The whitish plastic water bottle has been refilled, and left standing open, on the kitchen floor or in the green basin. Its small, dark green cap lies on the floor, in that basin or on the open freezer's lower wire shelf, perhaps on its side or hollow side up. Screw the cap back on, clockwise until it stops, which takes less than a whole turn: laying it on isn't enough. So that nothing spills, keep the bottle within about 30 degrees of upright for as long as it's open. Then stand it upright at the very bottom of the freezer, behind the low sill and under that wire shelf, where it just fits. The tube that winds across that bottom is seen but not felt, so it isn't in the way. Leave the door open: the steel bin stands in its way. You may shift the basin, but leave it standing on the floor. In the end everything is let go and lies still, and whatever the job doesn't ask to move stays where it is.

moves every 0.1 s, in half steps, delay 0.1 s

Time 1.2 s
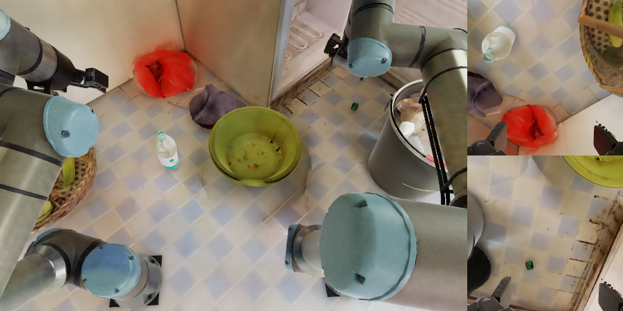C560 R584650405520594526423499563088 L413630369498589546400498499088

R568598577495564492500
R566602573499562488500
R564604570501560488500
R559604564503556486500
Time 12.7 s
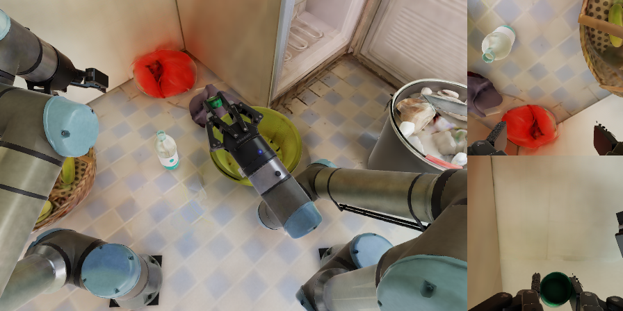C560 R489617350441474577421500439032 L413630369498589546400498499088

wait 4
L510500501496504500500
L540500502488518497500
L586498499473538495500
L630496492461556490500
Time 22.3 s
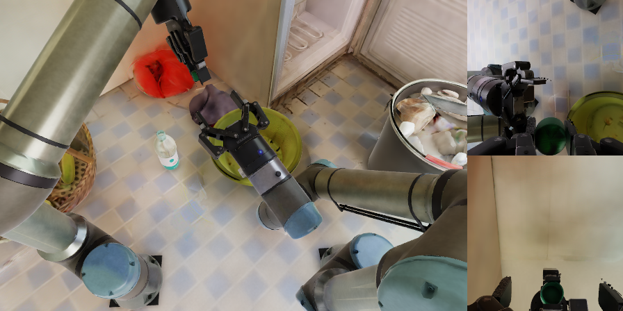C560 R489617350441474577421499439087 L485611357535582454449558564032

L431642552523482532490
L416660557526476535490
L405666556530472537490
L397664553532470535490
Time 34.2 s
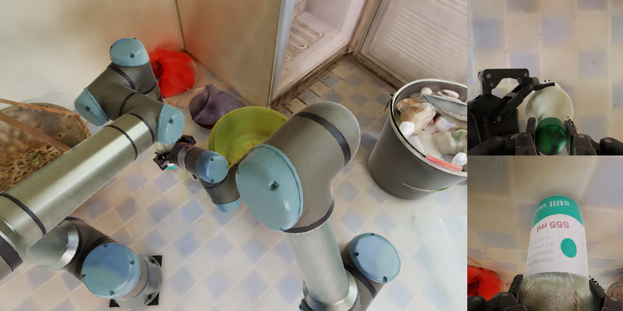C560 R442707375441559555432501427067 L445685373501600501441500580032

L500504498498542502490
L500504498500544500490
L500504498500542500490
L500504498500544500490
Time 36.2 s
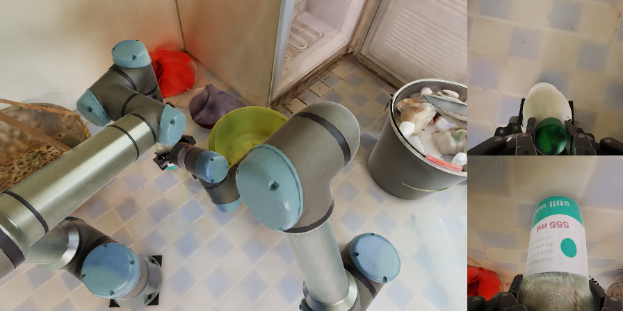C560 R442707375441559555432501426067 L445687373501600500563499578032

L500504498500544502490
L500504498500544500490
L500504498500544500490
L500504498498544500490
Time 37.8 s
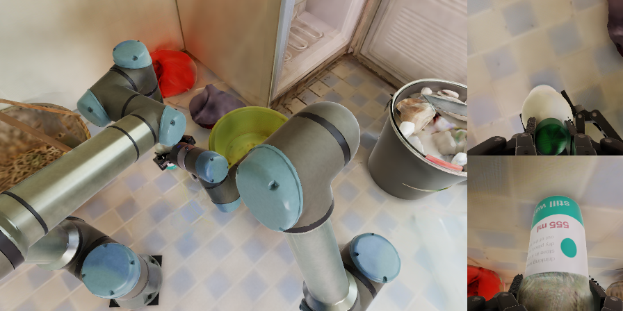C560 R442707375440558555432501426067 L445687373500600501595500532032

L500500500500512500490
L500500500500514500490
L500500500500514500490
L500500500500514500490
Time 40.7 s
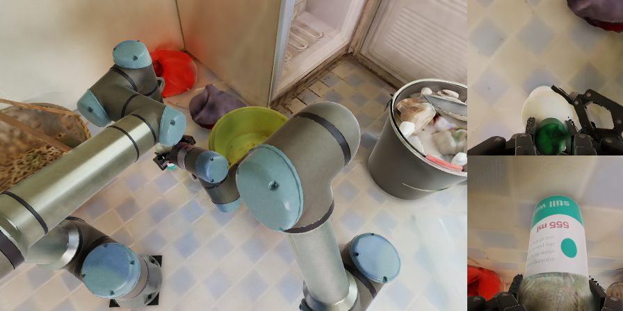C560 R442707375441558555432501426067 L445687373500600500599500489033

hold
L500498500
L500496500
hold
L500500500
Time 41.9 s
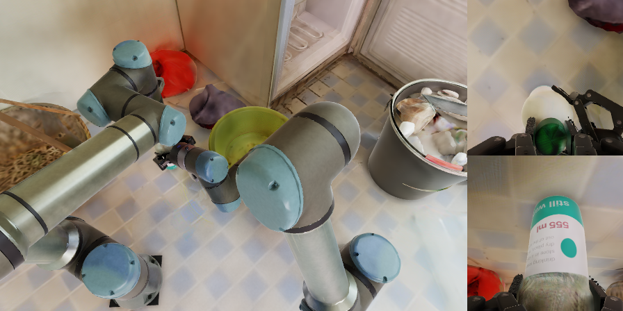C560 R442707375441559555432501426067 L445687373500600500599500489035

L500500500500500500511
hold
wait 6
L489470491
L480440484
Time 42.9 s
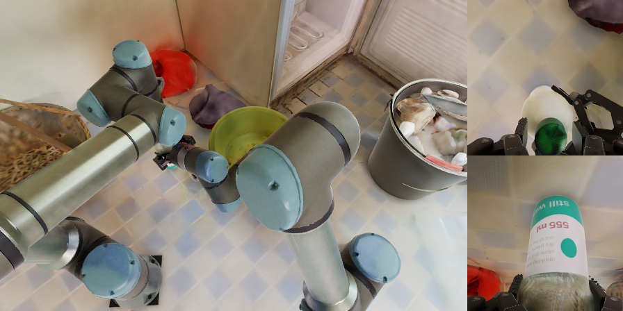C560 R442707375441558555432501426067 L445687372500600500599500489049

L458424468
L443434458
L430442449
L430442449
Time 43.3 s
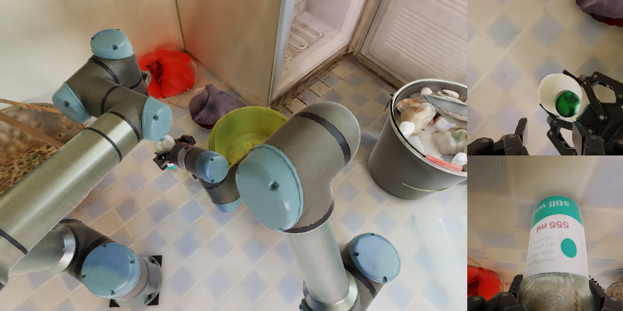C560 R442707375441558555432501426067 L439676368500600500599500489049

L432444449
L432444447
L456464466
L480482486
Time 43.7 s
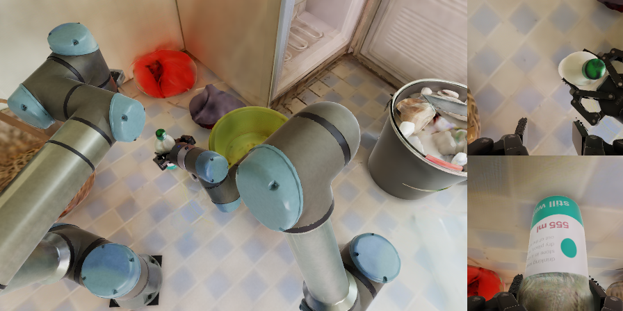C560 R442707375441558555432501426067 L427666358500600500599500489049

hold
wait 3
R512474501
R526446503
R549410509500498502490
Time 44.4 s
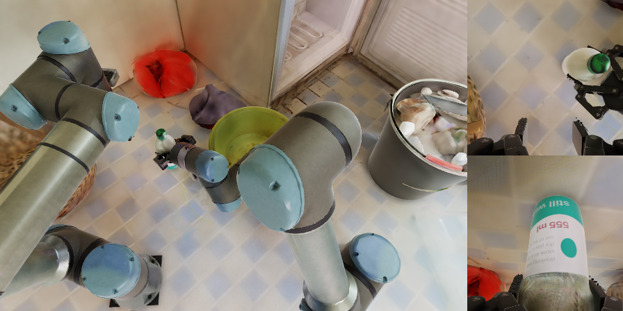C560 R443705375441559555432501427067 L424664357500600500599500489049

R562396512500496502490
R572390515
R572390513500496500490
R576396514
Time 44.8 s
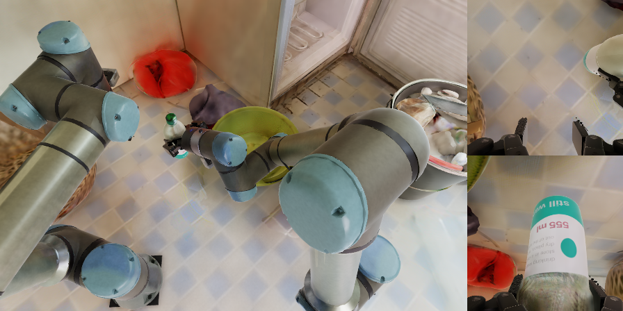C560 R454688377440559554433500425067 L424664357500600500599500489049

R580398516502494502490
R586410517
R592414518502494502490
R598424518
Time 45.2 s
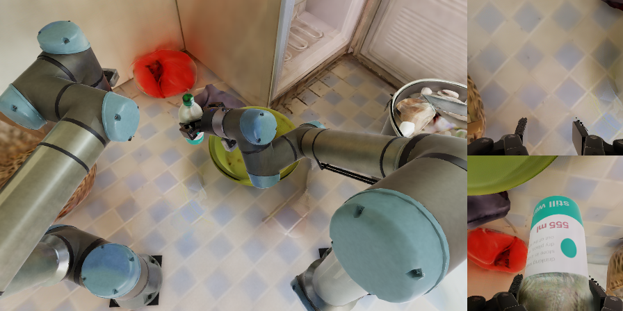C560 R469671380438558553435500424067 L424664357500600500599500489049

R603424519500496500490
R605428519500496500490
R605426521
R605428519502494502490
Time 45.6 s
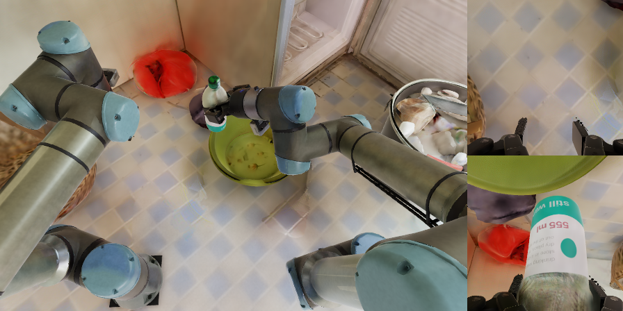C560 R485660383437559551437500422067 L424664357500600500599500489049

R603428519
R603426521502494500490
R603426521
R605424521502496500490
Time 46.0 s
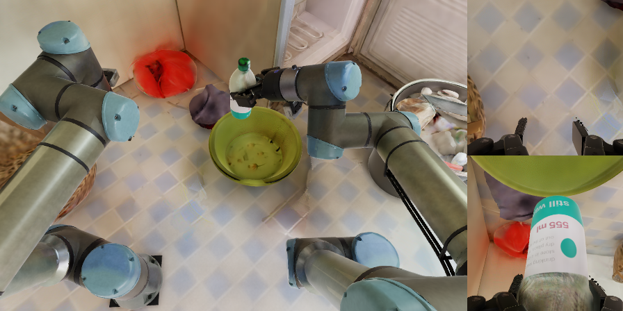C560 R507647387436559549439500421067 L424664357500600500599500489049

R603424521502496502490
R603424521502494502490
R603426521
R605426519502496500490
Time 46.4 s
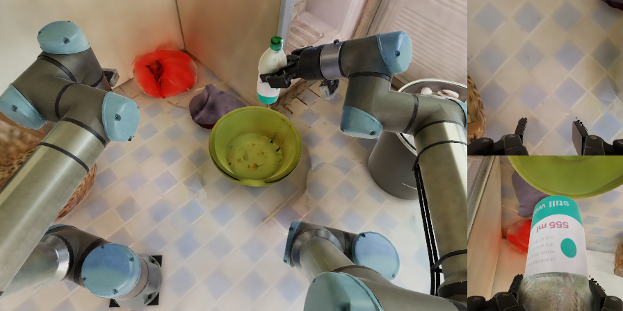C560 R526635391434559547441500419066 L424664357500600500599500489049

R603426521502496500490
R566450513
R527476507
R496498498
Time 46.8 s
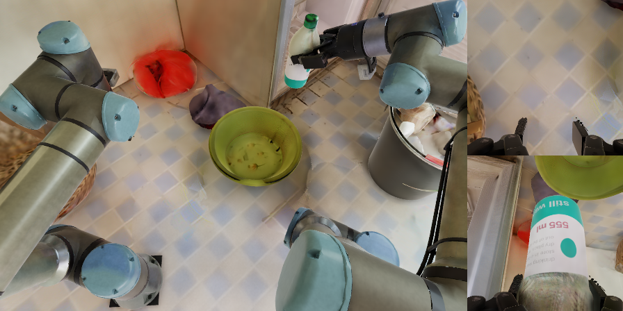C560 R542624395434559546443500418066 L424664357500600500599500489049

R496498498
hold
R498496498
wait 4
R505498510
R518498534
R538498574
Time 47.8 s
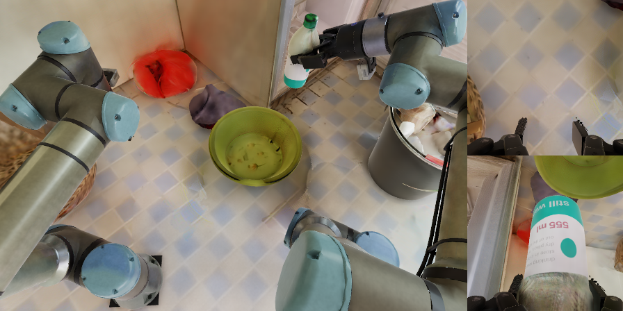C560 R542624395433558546443500418066 L424664357500600500599500489049

R558502613500504500490
R576510645
R590528669498506500490
R600548689
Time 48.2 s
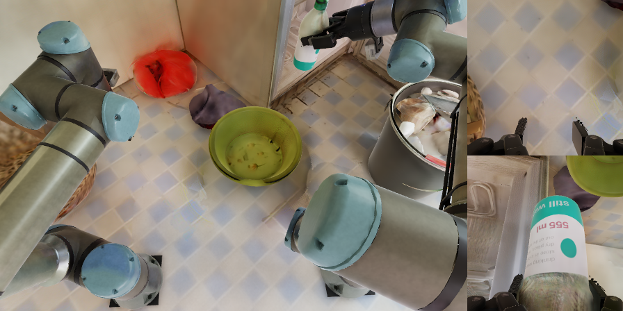C560 R552625416434558548442501419066 L424664357500600500599500489049

R607572696500506500490
R607592696500506500490
R604612686500506500490
R594622671500506500490
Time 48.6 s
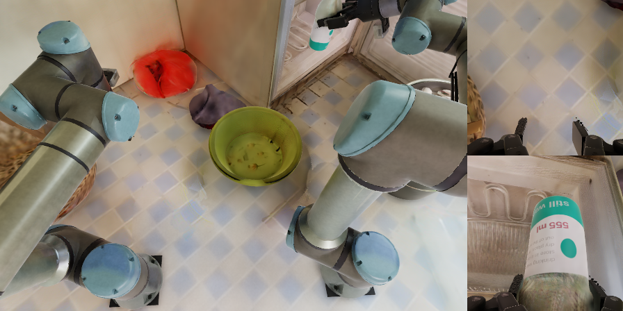C560 R570637450435558550439501421066 L424664357500600500599500489049

R582626646
R567614620
R551594587498502500490
R532562553
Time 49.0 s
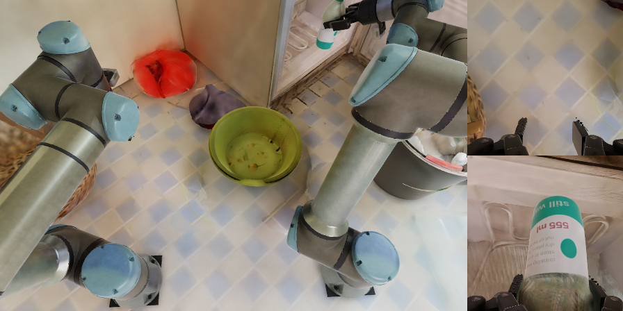C560 R583656474437558551438501422066 L424664357500600500599500489049

R514530523
R505508508
hold
hold
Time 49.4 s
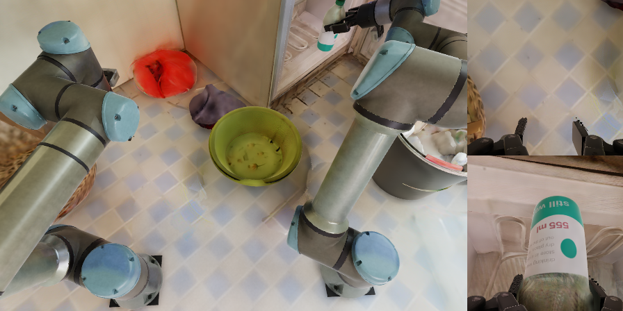C560 R587664480437558551437500422066 L424664357500600500599500489049

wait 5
R493504507
R484508516
R482508516
R482508518502502498490
R482508518
R482508518
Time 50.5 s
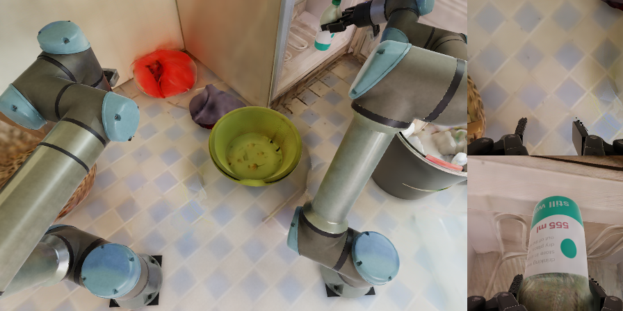C560 R584665483438558552436501423066 L424664357500600500599500489049

R482506516
R480504518
R482504516
R482502518
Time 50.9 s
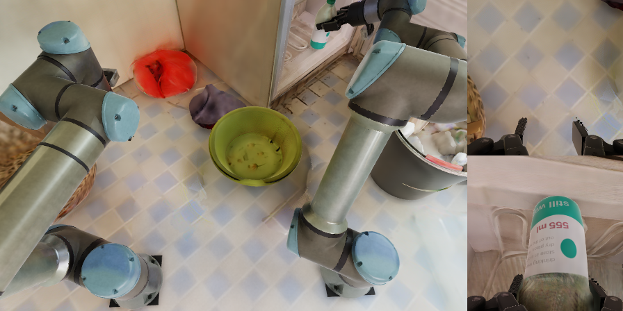C560 R581667486438559552436501423066 L424664357500600500599500489049

R480500518
R480498518
R480500516
R480500518
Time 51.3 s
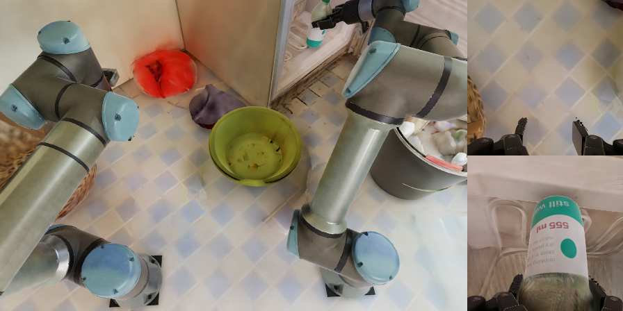C560 R578667490438559552436501423066 L424664357500600500599500489049

R480500518
R484500516
R484500516
R482500516
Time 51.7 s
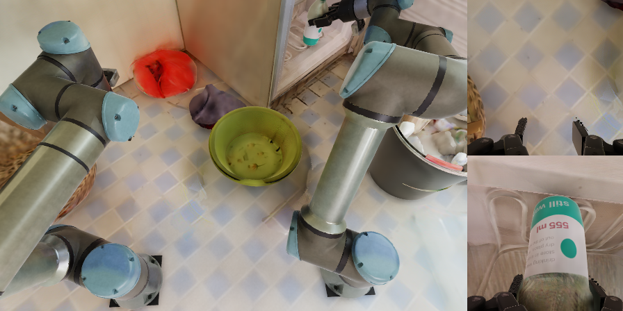C560 R575667492438559552436501423066 L424664357500600500599500489049

R487500511
R489500509
R489502511
R485502512
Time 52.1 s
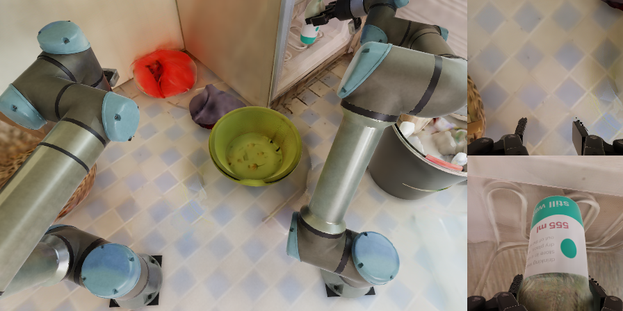C560 R572667495438559552436501423066 L424664357500600500599500489049

R487502511
R491502507
R493504507
R492506505
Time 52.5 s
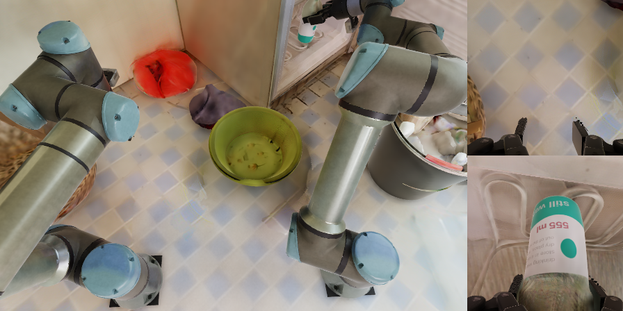C560 R571667496438559552436501423066 L424664357500600500599500489049

R493506507
R495506507
R494506505
R494506505
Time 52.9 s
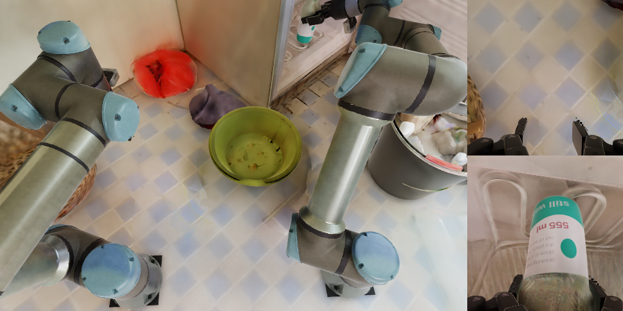C560 R570669498438559552436501423066 L424664357500600500599500489049

R494504503
R496504504
R496502502
R496504502
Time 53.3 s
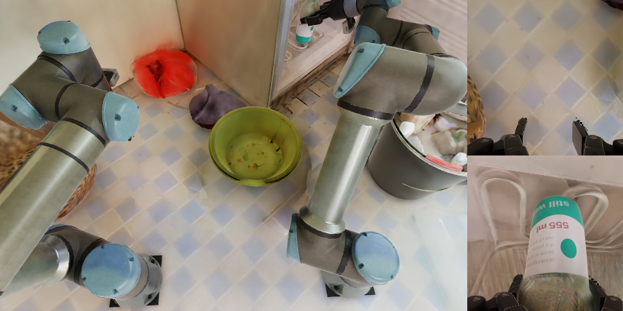C560 R569669498438559552436501423066 L424664357500600500599500489049

R498504500
R498506500
R498508500
R498508500
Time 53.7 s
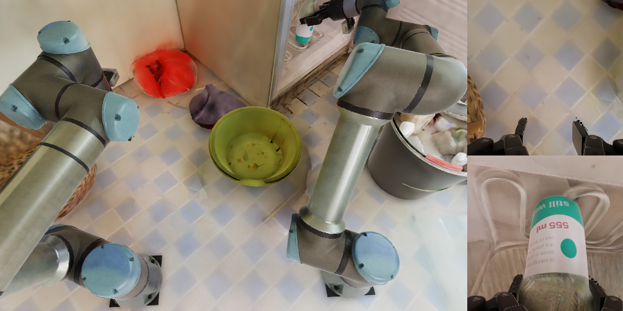C560 R569670498438558552436501423066 L424664357500600500599500489049

R498508498
R498510498
R498512498
R498514498
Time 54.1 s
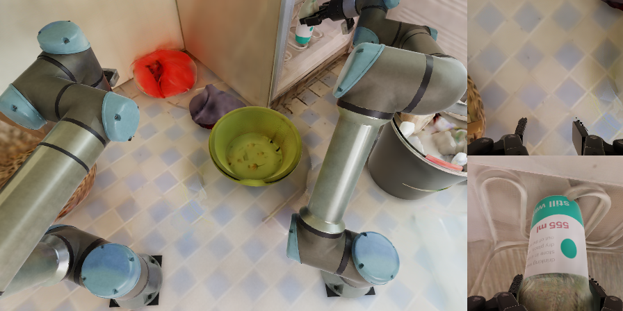C560 R569670499438558553436502423066 L424664357500600500599500489049

R500514498
R500512498
R500512498
R500512498
R500512498
R500512498
R500512498
R500512498
R500512498496500500521
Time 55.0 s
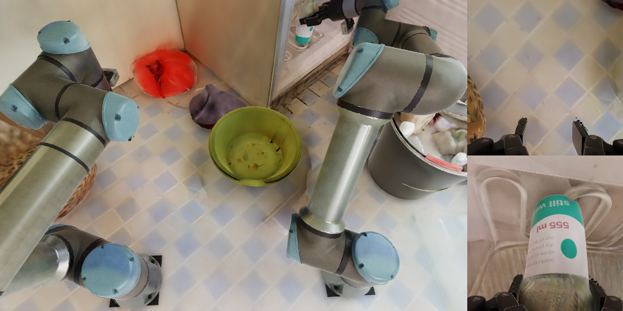C560 R568670499438558553436502423066 L424664357500600500599500489049

R500512498496500500521
R500512498498500500521
R500508498500500500516
R500504498
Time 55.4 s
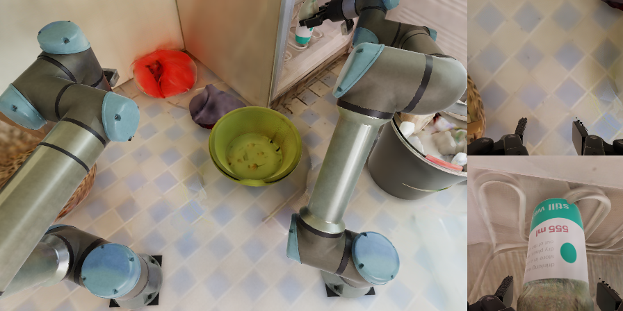C560 R568671499438558552436501423086 L424664357500600500599500489049

R500502500
R500502500
hold
hold
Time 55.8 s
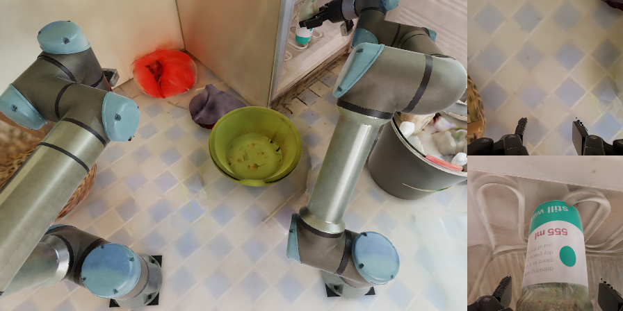C560 R568672498438558552436501423087 L424664357500600500599500489049

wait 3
R517486488
R533472474
R547460465
R547458465
R548454459
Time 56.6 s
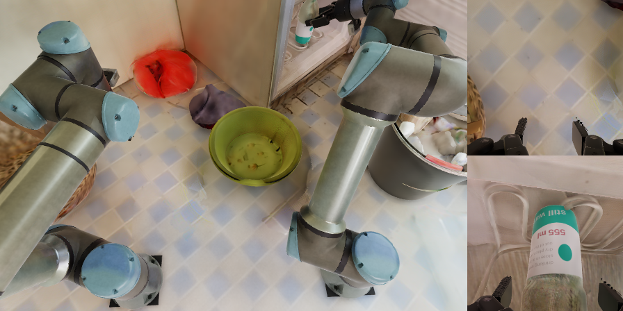C560 R574668494438559552436501423087 L424664357500600500599500489049

R551450450
R552446444
R552448442
R534464462
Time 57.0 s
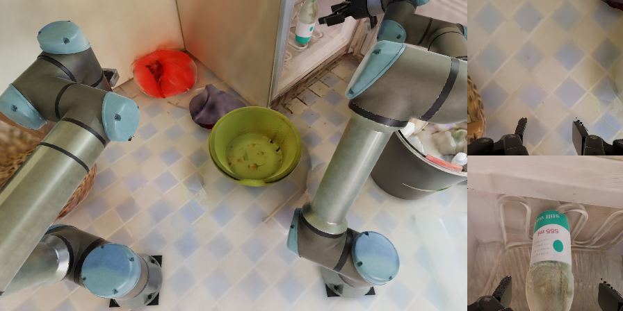C560 R583660486438559552436501423087 L424664357500600500599500489049

R514482482
hold
hold
hold
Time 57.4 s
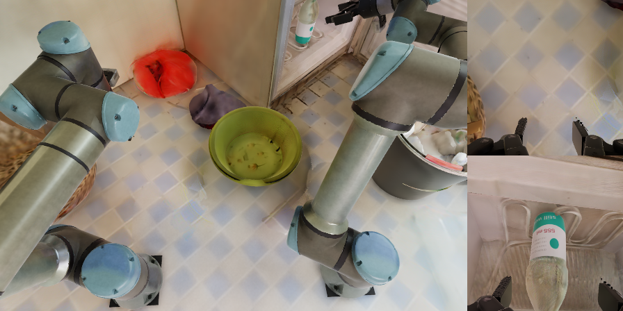C560 R586656482438558552436501423087 L424664357500600500599500489049

hold
hold
hold
hold
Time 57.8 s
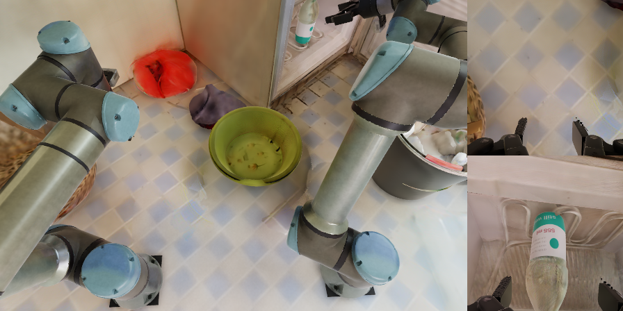C560 R586656482438558552436501423087 L424664357500600500599500489049

hold
hold
hold
hold
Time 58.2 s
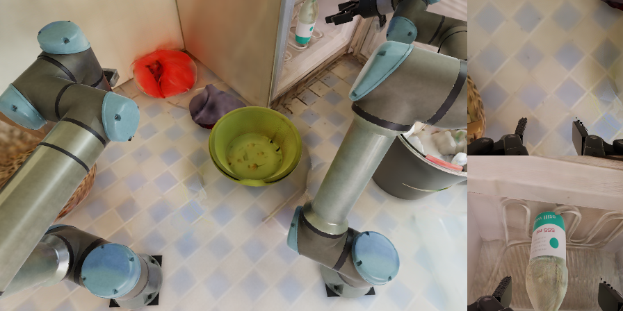C560 R586656482438558552436501423087 L424664357500600500599500489049

hold
hold
